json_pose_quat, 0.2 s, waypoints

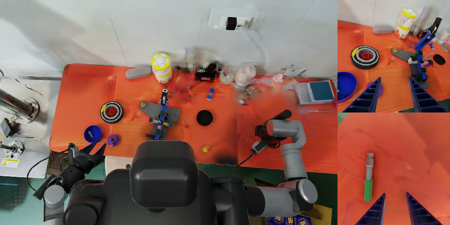R 277 -514 61, 0 3 -100, 72 69 2, 37. L 231 275 215, 83 -43 -36, -30 -89 35, 49. Camera 41 -34 1244, 31 0 -95, -1 -100 0
{"right": {"position": [0.277, -0.514, 0.061], "rotation": [0.007, -0.392, -0.920, -0.015], "gripper": 0.037}, "left": {"position": [0.231, 0.275, 0.215], "rotation": [0.235, 0.824, -0.038, 0.514], "gripper": 0.049}}

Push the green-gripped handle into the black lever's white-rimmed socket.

{"right": {"position": [0.246, -0.553, 0.062], "rotation": [0.007, -0.473, -0.881, 0.010]}, "left": {"rotation": [0.235, 0.826, -0.035, 0.511], "gripper": 0.050}}
